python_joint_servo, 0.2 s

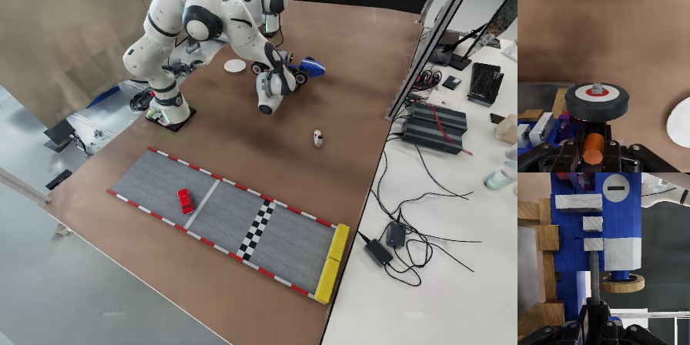R joints 7 43 20 -120 103 109 105, 423 -32 127, -8 100 0, 0 0 100, 18. L joints -42 39 -35 -90 26 106 1, 238 -51 142, -3 25 -97, -100 -8 0, 23. Camera 846 -1128 869, -28 48 -83, 87 49 -2
right.servo_j([0.129, 0.744, 0.350, -2.089, 1.806, 1.894, 1.827])
right.gripper.move(0.018)
left.servo_j([-0.731, 0.688, -0.618, -1.571, 0.455, 1.855, 0.026])
left.gripper.move(0.023)

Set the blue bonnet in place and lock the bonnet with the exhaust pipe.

right.servo_j([0.124, 0.726, 0.358, -2.129, 1.818, 1.888, 1.803])
right.gripper.move(0.000)
left.servo_j([-0.736, 0.695, -0.616, -1.565, 0.458, 1.855, 0.024])
left.gripper.move(0.000)
